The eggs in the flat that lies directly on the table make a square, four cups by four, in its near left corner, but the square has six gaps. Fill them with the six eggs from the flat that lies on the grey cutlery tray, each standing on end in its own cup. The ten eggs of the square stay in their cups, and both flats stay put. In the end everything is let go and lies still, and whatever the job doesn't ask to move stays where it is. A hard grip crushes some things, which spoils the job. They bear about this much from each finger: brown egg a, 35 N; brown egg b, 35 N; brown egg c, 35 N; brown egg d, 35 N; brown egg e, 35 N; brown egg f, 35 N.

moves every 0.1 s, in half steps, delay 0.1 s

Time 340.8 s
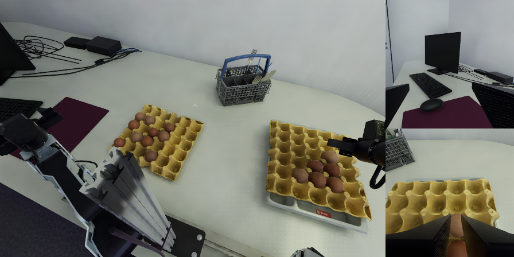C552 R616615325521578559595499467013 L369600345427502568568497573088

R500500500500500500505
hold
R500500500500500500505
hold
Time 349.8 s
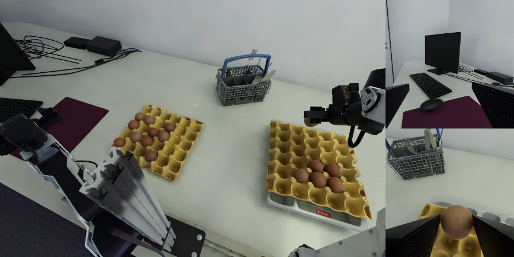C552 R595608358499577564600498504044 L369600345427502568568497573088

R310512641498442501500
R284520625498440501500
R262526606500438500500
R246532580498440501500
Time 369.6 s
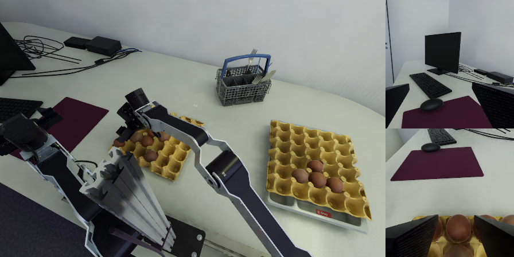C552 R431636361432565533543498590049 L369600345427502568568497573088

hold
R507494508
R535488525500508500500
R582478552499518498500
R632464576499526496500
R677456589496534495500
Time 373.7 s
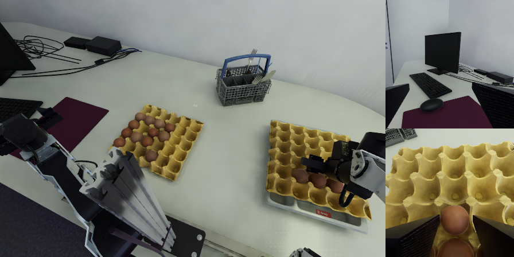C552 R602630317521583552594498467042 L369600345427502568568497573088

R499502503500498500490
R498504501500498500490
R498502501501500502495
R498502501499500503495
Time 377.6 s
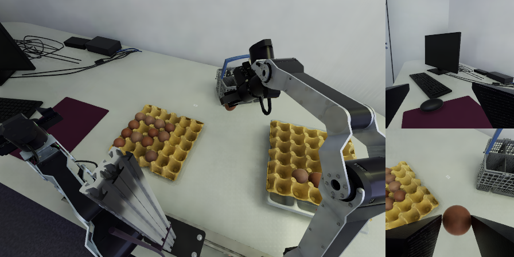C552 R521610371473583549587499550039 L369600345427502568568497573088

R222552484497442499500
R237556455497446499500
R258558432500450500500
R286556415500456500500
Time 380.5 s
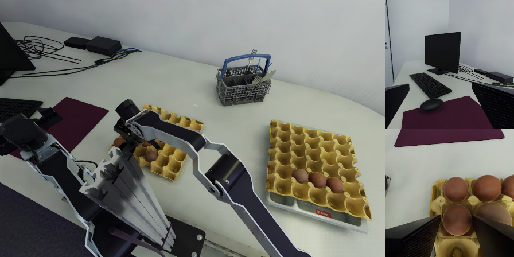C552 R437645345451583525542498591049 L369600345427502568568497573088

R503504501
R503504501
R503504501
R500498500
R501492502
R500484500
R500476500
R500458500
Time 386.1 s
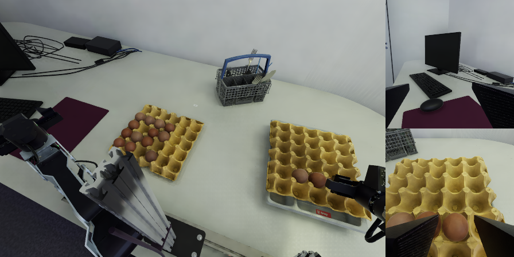C552 R609624301525571565595497468049 L369600345427502568568497573088

R497534499
R497528499
R498520501
R498516501
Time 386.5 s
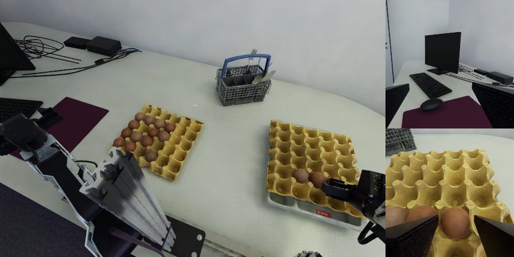C552 R609629301524572565595497468049 L369600345427502568568497573088

R498510501499500503495
R498506501499500503495
R498504501499500503490
R498504501499500503490
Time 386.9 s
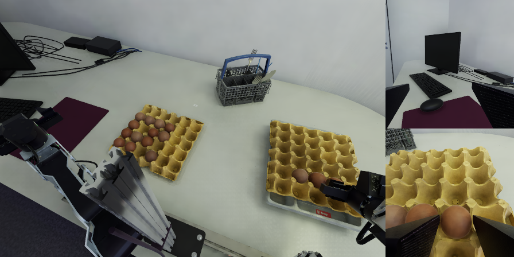C552 R609629302524572566595498468042 L369600345427502568568497573088

R498504501498500501490
R498504501498502501495
R500504500498502501495
R500498500498500501495
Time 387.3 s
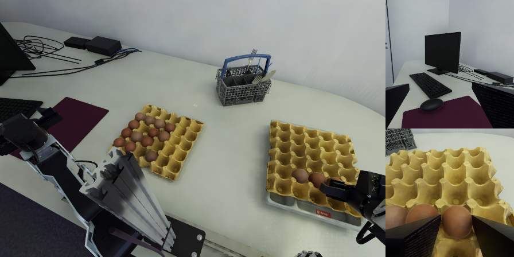C552 R609630302524572565595497468042 L369600345427502568568497573088

R500494500498500501505
R501484502
R501478502
R501466504
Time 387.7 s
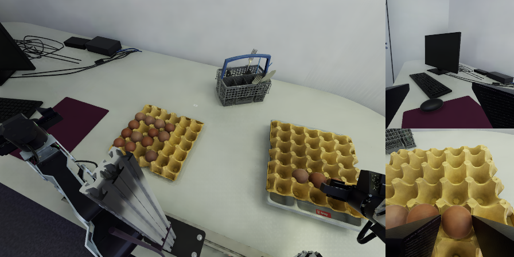C552 R609629301522574564595499468042 L369600345427502568568497573088

R504456505
R504446505505500496500
R503440503505500496500
R503428501
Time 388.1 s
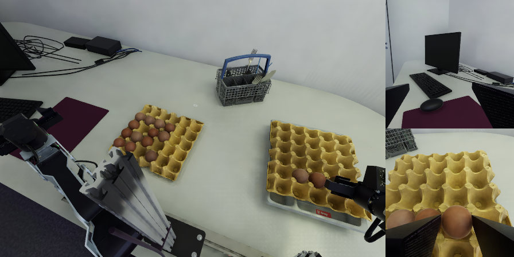C552 R608622301522574563595500468042 L369600345427502568568497573088

R503416501504500494500
R503436503504500494500
R504464505504500494500
R503486501
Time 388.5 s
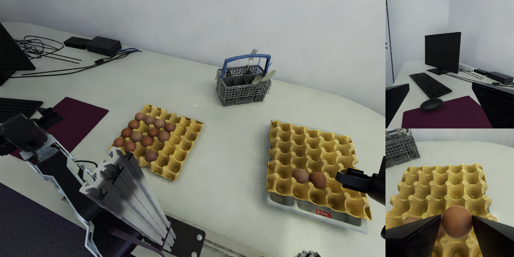C552 R609612302524573564594498467042 L369600345427502568568497573088

R501492502
R500494500
R498496501
R500496500
R500496500
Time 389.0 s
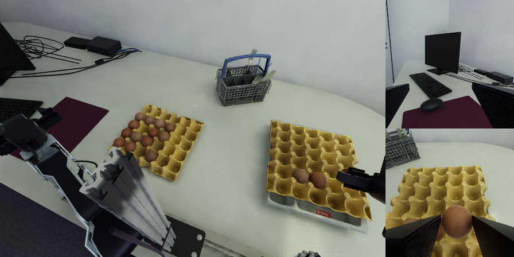C552 R609612301524573564594498467042 L369600345427502568568497573088

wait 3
R500498504500498500500
R499492520500494500500
R496484540500486500500
R493478565498478501500
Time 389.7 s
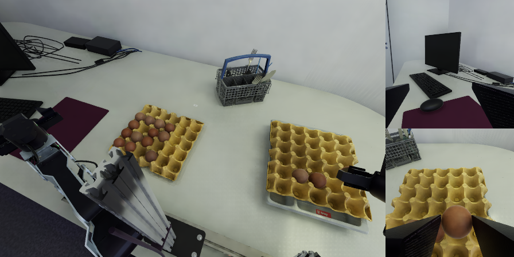C552 R608610304522572565596498470042 L369600345427502568568497573088

R486476587498472501500
R477474609498468501500
R463474628498464501500
R444476645499458503500
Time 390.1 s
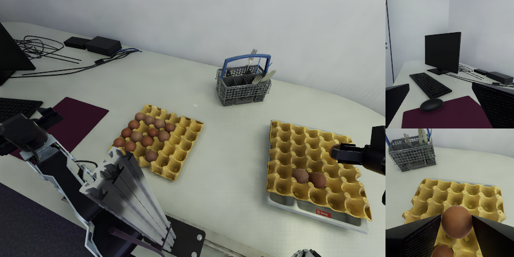C552 R604604323508572569600497491042 L369600345427502568568497573088

R421482658499454503500
R395490668498452501500
R362500670498450501500
R330512665498450501500
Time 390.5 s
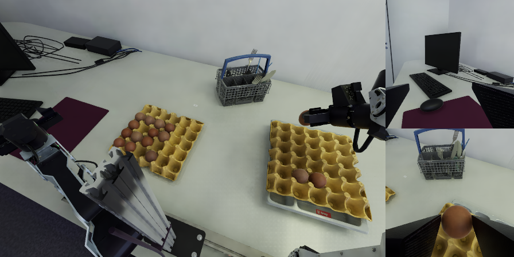C552 R584601354486572568597498522042 L369600345427502568568497573088

R299522653496448501500
R271532634498446501500
R248542609498448501500
R232552578497450499500
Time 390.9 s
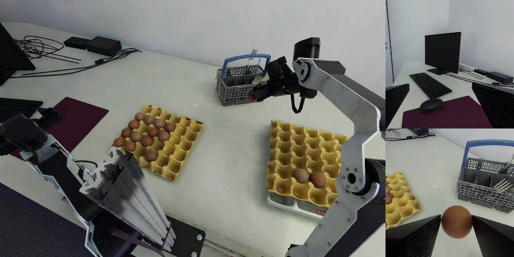C552 R542605379464572559584498554042 L369600345427502568568497573088

R224558545499450498500
R226560512500452500500
R241562483500456500500
R262562460500460500500
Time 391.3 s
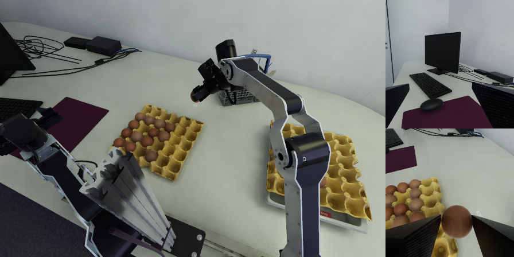C552 R491614383447572545563498578042 L369600345427502568568497573088

R289560446500466500500
R320554438499472498500
R358546441499476498500
R396536452500482500500
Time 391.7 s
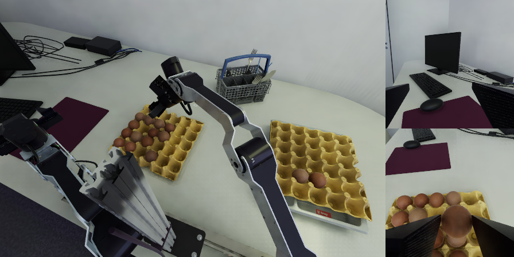C552 R455624371439573533545498589042 L369600345427502568568497573088

R439524470500490500500
R477510490
R494502500
hold
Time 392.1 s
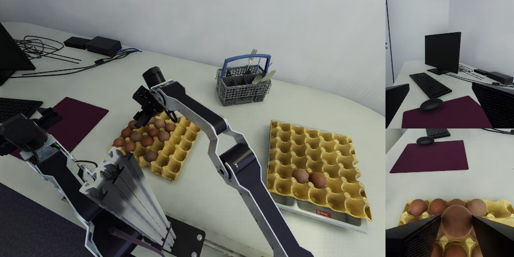C552 R447626368438572530541498591042 L369600345427502568568497573088

hold
R497504499
R497504499
hold
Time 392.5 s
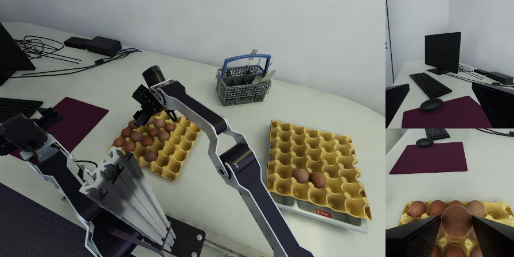C552 R447626368438572530542498591042 L369600345427502568568497573088

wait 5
R503526497500502500500
R505552496500504500500
R505570492
R503568492
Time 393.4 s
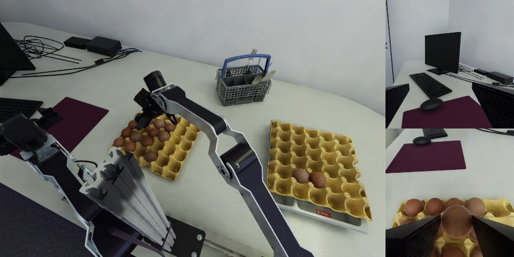C552 R448634368438572532543498590042 L369600345427502568568497573088

R500554496
R499542498
R500528500
R500522500
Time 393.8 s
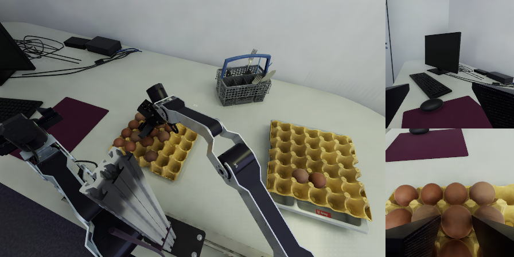C552 R448642367439573531543498590042 L369600345427502568568497573088

R500514500
R498510501
R500508500500500500514
R500506500500500500507
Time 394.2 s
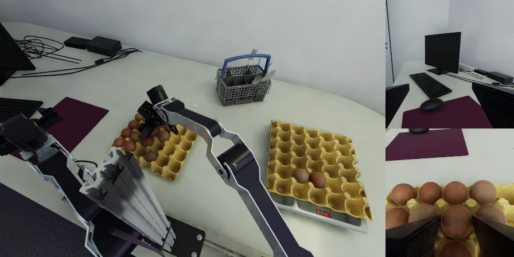C552 R448643368438572531543498590046 L369600345427502568568497573088

R500504500
R502504499
R502506499
R502504499
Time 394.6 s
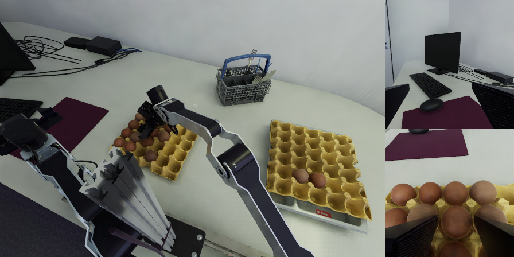C552 R448643368438572531543498590049 L369600345427502568568497573088

hold
R500498500
R500492500
R500482500
R500474500
R499460503
R499448503
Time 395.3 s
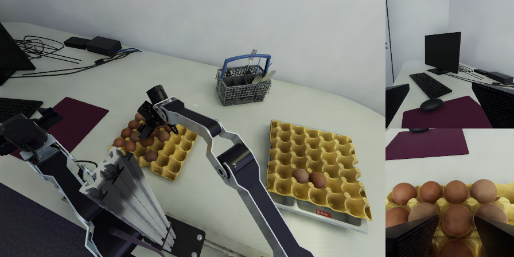C552 R448642367439573530543499590049 L369600345427502568568497573088

R499456503
R499474503
R500490500
R499496498
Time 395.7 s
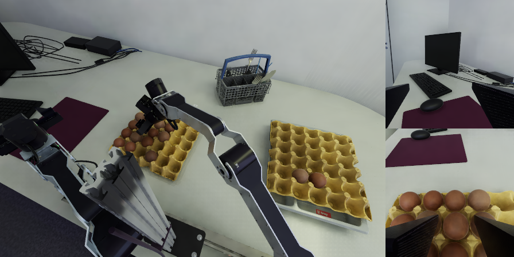C552 R448636368438572531543498590049 L369600345427502568568497573088

hold
hold
R507494502500502500500
R528488511499508498500
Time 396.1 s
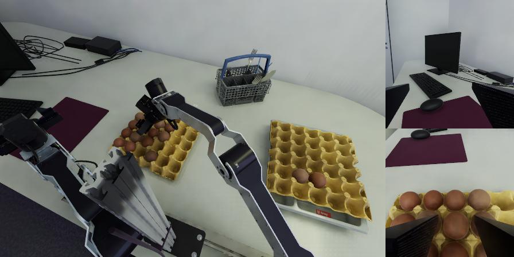C552 R448636368439572531544498590049 L369600345427502568568497573088

R558474523497514499500
R595462536497520499500
R633450546497528497500
R659444542496536495500
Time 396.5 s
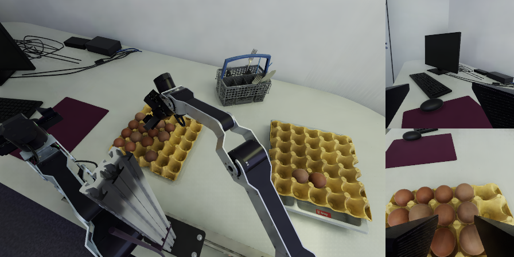C552 R463631373444574537554499584049 L369600345427502568568497573088

R677438527496540495500
R694436510494542496500
R709440491494546496500
R718444471494548496500
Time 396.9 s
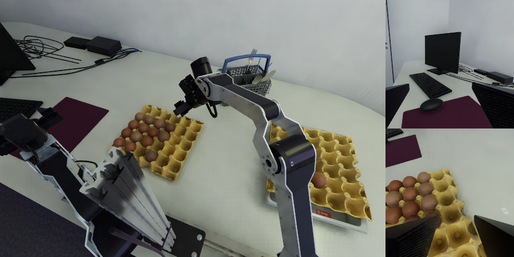C552 R499621377459578548576500565049 L369600345427502568568497573088

R716452443492550497500
R710460418492552497500
R698470397492552497500
R681482380492552497500
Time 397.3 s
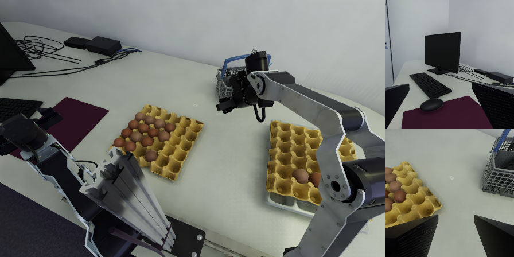C552 R541613365479581554594501535049 L369600345427502568568497573088

R661494366492550497500
R638506357492548497500
R615514358493548498500
R593522362493544498500
